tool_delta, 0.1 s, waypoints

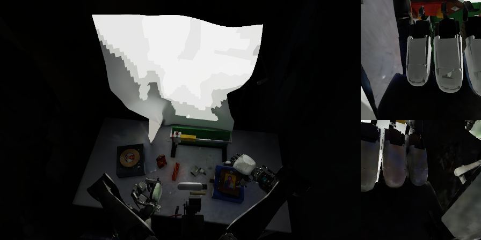R 249 1101 408, -70 69 -19, 51 28 -82, 96, tips 38 133 71, 41 7 80, 26 76 7, 41 75 -8, 54 72 -21. L -226 1214 388, -44 81 40, 65 -2 76, 46, tips 45 -106 69, 44 -34 73, 25 -71 7, 30 -78 -18, 50 -69 -22. Camera 1288, -1 83 56, 100 2 0

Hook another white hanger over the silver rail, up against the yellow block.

R500499500501500501500 L494495506501502501506i500499500
